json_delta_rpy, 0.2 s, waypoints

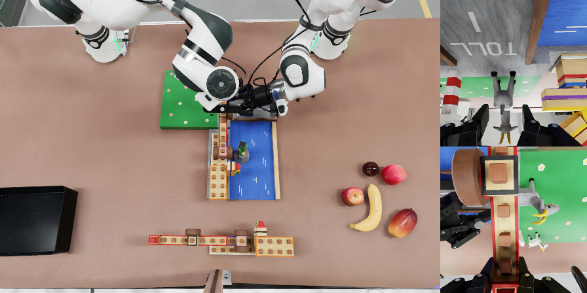R 321 33 223, -54 0 -84, -1 -100 0, 32. L 347 63 107, -1 -86 -50, 100 -3 2, 47. Camera 855 34 1047, -33 -1 -94, 0 100 -2

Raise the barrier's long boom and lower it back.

{"right": {"position": {"x": -5.0, "y": 0.0, "z": -10.0}, "rotation": {"roll": 0.1, "pitch": -4.0, "yaw": -0.1}, "grip": 0.00}, "left": {"position": {"x": -4.9, "y": 40.0, "z": 20.0}, "rotation": {"roll": 0.5, "pitch": 1.0, "yaw": -5.3}, "grip": 0.51}}
